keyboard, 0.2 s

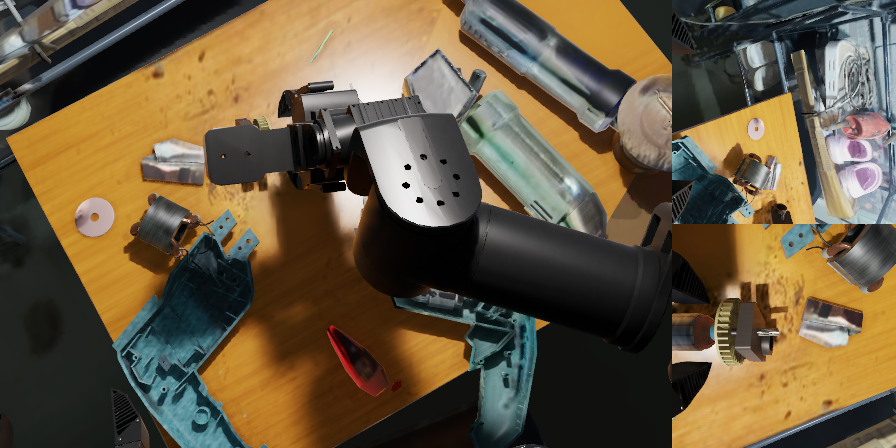R -42 991 257, -29 93 22, -13 -27 95, 47. L -246 897 -4, -17 58 79, 98 0 21, 94. Camera 1037, 0 99 17, 100 0 0

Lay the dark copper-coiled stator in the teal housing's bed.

R> d10 r28 s7
